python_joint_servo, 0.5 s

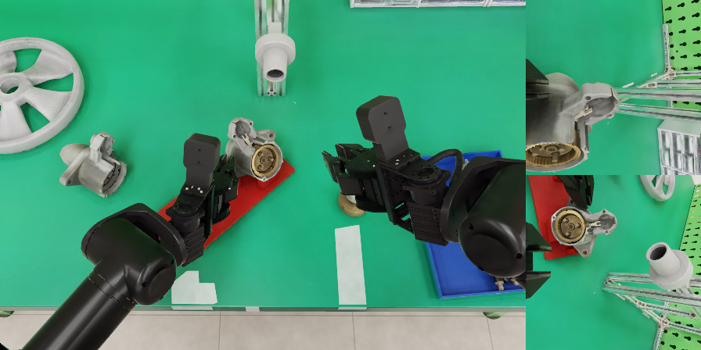R joints -35 -41 41 -110 -69 52 -21, 546 -92 192, 66 44 -61, 55 -84 -2, 20. L joints -21 24 -39 -91 46 31 28, 592 96 81, 84 -19 -51, -22 -98 0, 9. Camera 155 3 885, 46 3 -89, 2 -100 -2
right.servo_j([-0.604, -0.715, 0.720, -1.917, -1.203, 0.913, -0.362])
right.gripper.move(0.020)
left.servo_j([-0.365, 0.423, -0.688, -1.580, 0.809, 0.538, 0.482])
left.gripper.move(0.009)

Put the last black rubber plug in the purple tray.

right.servo_j([-0.183, -0.997, 0.453, -2.111, -1.368, 0.795, -0.555])
right.gripper.move(0.009)
left.gripper.move(0.007)
